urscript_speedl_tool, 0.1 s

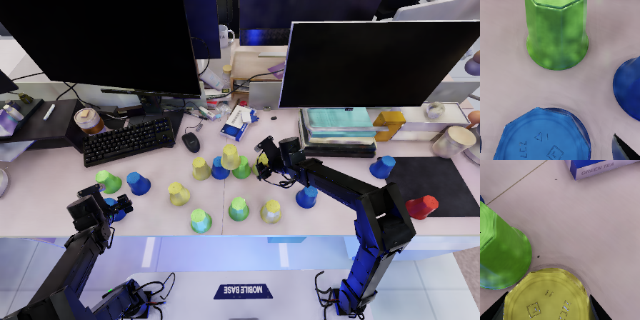R 85 741 450, -48 70 53, 74 -1 68, 53. L -447 749 277, -33 71 62, 88 0 47, 87. Camera 805, 0 85 53, 100 0 0

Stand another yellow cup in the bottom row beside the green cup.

speedl(in_tool([0.000, 0.000, 0.000, 0.00, 0.00, 0.00]), a=5) # right
rq_move(141) # right
speedl(in_tool([0.000, 0.004, -0.002, 0.00, 0.00, 0.00]), a=5) # left
rq_move(0) # left
